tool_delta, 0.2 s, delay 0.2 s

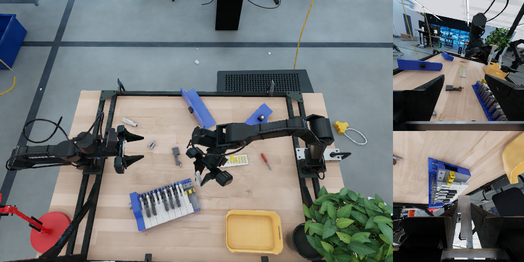R -1 861 196, -43 66 -61, 69 -19 -69, 23. L -224 840 321, 99 13 11, 14 -22 -97, 80. Camera 1013, -1 91 42, 100 2 0

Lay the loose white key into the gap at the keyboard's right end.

R494514494493497513489 L500500500500500500500
